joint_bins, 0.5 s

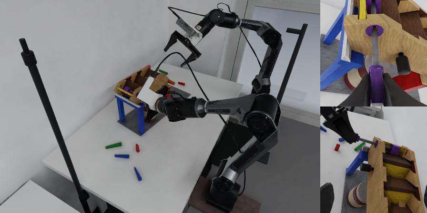R joints 31 92 -98 32 52 -71, 337 19 352, 41 71 -57, 88 -15 44, 88. L joints -1 74 -45 -80 32 48, 361 182 222, 72 -50 -47, -13 -77 62, 10. Camera -27 787 775, 38 -68 -63, -87 -49 0

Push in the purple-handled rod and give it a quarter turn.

128 128 128 128 128 128 255 126 136 121 127 126 129 0
